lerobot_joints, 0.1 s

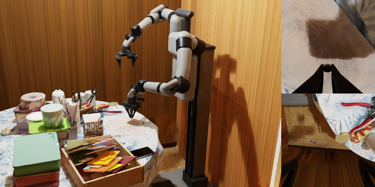R joints -87 94 -89 -136 4 32 -68, 284 -266 314, 0 0 -100, 100 1 0, 89. L joints -26 32 -68 -111 -61 11 -80, 330 -13 54, 2 -2 -100, -57 82 -3, 12. Camera 876 1781 889, -30 -89 -34, -95 32 0
{"right_j1.pos": -87.2, "right_j2.pos": 93.5, "right_j3.pos": -88.7, "right_j4.pos": -135.6, "right_j5.pos": 3.8, "right_j6.pos": 31.9, "right_j7.pos": -68.0, "right_grip.pos": 99, "left_j1.pos": -25.5, "left_j2.pos": 31.8, "left_j3.pos": -68.1, "left_j4.pos": -111.1, "left_j5.pos": -60.7, "left_j6.pos": 11.4, "left_j7.pos": -79.7, "left_grip.pos": 13}

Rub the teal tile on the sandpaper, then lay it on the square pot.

{"right_j1.pos": -87.2, "right_j2.pos": 93.5, "right_j3.pos": -88.7, "right_j4.pos": -135.6, "right_j5.pos": 3.8, "right_j6.pos": 31.9, "right_j7.pos": -68.0, "right_grip.pos": 99, "left_j1.pos": -25.7, "left_j2.pos": 31.6, "left_j3.pos": -68.1, "left_j4.pos": -110.8, "left_j5.pos": -60.2, "left_j6.pos": 11.9, "left_j7.pos": -81.0, "left_grip.pos": 4}
